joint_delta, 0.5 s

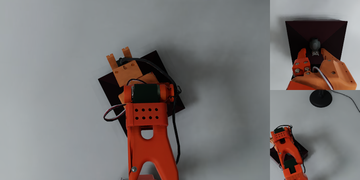R joints -3 2 14 73 -62, 198 6 66, 1 1 -100, -47 88 0, 33. Camera 190 33 606, 2 -2 -100, 2 -100 2

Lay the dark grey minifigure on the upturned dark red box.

R453395463610497501
